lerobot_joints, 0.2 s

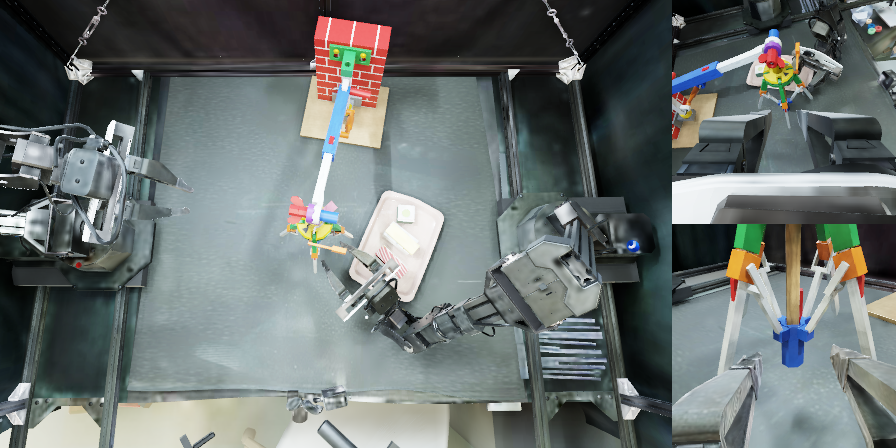R joints 33 39 26 -99 88 154, -40 -17 88, 73 68 3, 68 -73 2, 43. L joints 3 -49 35 -7 50 18, 1 196 337, -6 -81 -59, -98 17 -13, 21. Camera -165 -10 877, 23 -1 -97, -1 -100 1
{"right_j1.pos": 32.7, "right_j2.pos": 38.6, "right_j3.pos": 26.0, "right_j4.pos": -99.4, "right_j5.pos": 88.1, "right_j6.pos": 154.3, "right_grip.pos": 70, "left_j1.pos": 3.2, "left_j2.pos": -49.3, "left_j3.pos": 34.7, "left_j4.pos": -7.4, "left_j5.pos": 49.8, "left_j6.pos": 18.3, "left_grip.pos": 34}

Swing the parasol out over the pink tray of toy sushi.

{"right_j1.pos": 33.2, "right_j2.pos": 38.5, "right_j3.pos": 26.2, "right_j4.pos": -98.8, "right_j5.pos": 88.4, "right_j6.pos": 154.8, "right_grip.pos": 71, "left_j1.pos": 3.2, "left_j2.pos": -49.3, "left_j3.pos": 34.7, "left_j4.pos": -7.4, "left_j5.pos": 49.8, "left_j6.pos": 18.3, "left_grip.pos": 34}
